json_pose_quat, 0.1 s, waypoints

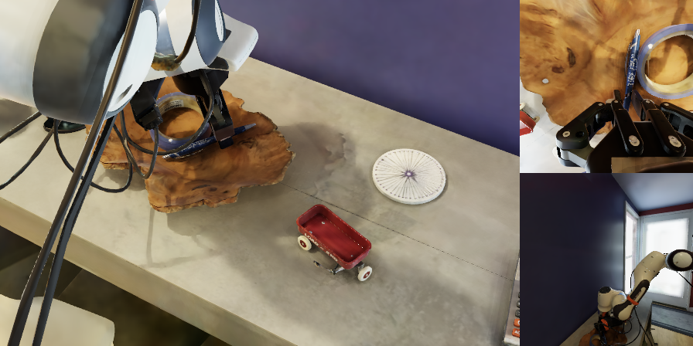R 616 256 43, 16 -11 -98, 44 90 -3, 25. Camera 72 -363 862, 48 47 -74, 70 -71 0
{"arm": {"position": [0.616, 0.256, 0.043], "rotation": [0.093, 0.223, 0.970, -0.037], "gripper": 0.025}}

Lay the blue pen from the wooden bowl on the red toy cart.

{"arm": {"position": [0.620, 0.259, 0.043], "rotation": [0.098, 0.223, 0.970, -0.020]}}
